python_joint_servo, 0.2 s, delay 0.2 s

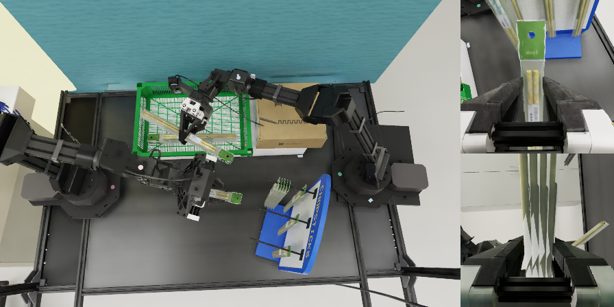R joints -22 40 -26 83 85 -12, 75 119 231, -85 51 -13, 11 -7 -99, 23. L joints -12 -10 21 0 29 9, -95 14 271, -17 -74 -65, -94 31 -12, 21. Camera -251 1 1032, 33 -1 -95, -4 -100 0
right.servo_j([-0.385, 0.694, -0.460, 1.455, 1.485, -0.209])
right.gripper.move(0.023)
left.servo_j([-0.216, -0.177, 0.375, 0.008, 0.511, 0.161])
left.gripper.move(0.021)

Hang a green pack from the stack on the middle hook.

right.servo_j([-0.385, 0.694, -0.460, 1.455, 1.486, -0.209])
right.gripper.move(0.016)
left.servo_j([-0.244, -0.173, 0.546, 0.011, 0.005, 0.103])
left.gripper.move(0.000)
